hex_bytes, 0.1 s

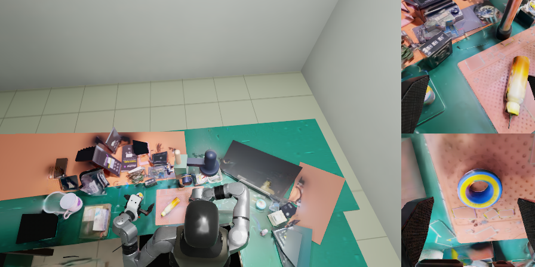R 15 1148 292, 2 100 6, -100 2 8, 67. L -240 1033 271, 38 58 72, 90 -4 -44, 82. Camera 1199, 2 85 53, 100 -2 0

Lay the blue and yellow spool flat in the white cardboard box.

80480580580080080031E800800800800800800000
